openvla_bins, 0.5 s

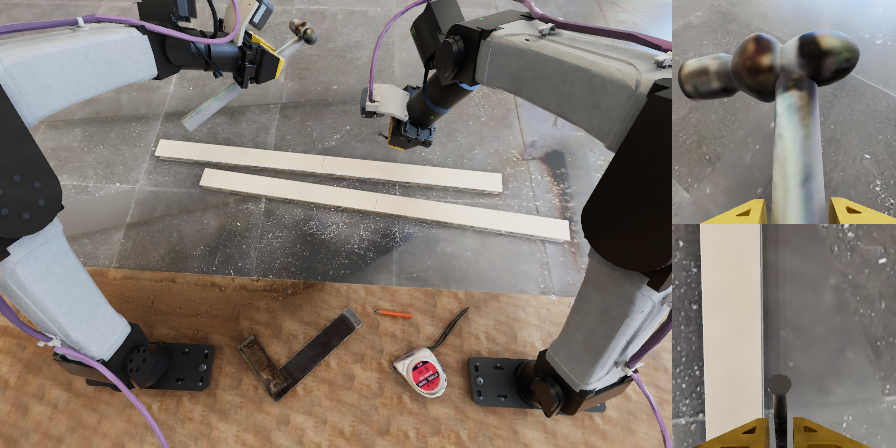R 110 -167 578, -35 21 91, 12 -96 27, 6. L -113 -307 553, 72 -28 64, 58 74 -33, 22. Camera 577, -2 -36 -93

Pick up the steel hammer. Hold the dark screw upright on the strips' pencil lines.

164 108 132 120 190 99 0 123 87 171 175 89 151 0
